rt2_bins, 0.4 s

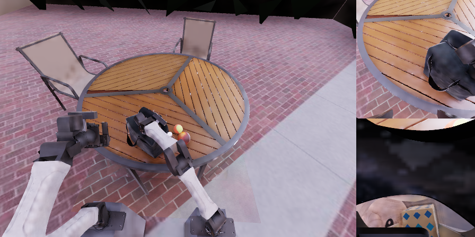R 460 101 75, 53 -15 -83, -58 -78 -23, 67. L 276 279 307, 76 7 -65, 10 -100 0, 74. Camera -56 -70 883, 65 0 -76, 5 -100 3

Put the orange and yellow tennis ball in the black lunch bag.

0 133 144 175 144 109 134 25 128 128 128 128 128 128 0
